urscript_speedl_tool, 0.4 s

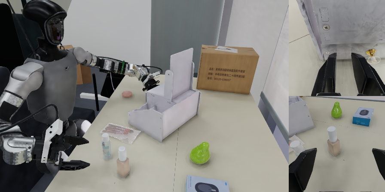R -162 423 446, 91 31 26, 25 7 -97, 80. L 80 524 967, 59 47 -65, -73 -4 -69, 21. Camera 566, 0 48 88, 100 0 0

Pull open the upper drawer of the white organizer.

speedl(in_tool([0.000, 0.000, 0.000, 0.00, 0.00, 0.00]), a=5) # right
rq_move(0) # right
speedl(in_tool([0.046, 0.053, -0.121, -0.06, -0.10, -0.12]), a=5) # left
rq_move(160) # left
